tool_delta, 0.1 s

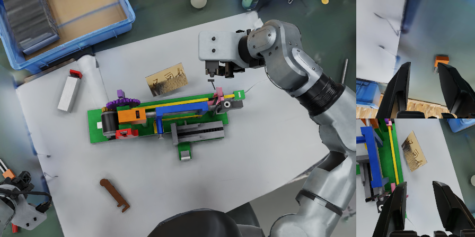R 66 631 228, -54 84 9, 2 -9 100, 31. L -371 782 -8, -19 91 37, -78 9 -61, 33. Camera 824, 0 98 18, 100 0 0

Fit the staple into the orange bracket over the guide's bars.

R500500500500500500501 L490510495497497498501
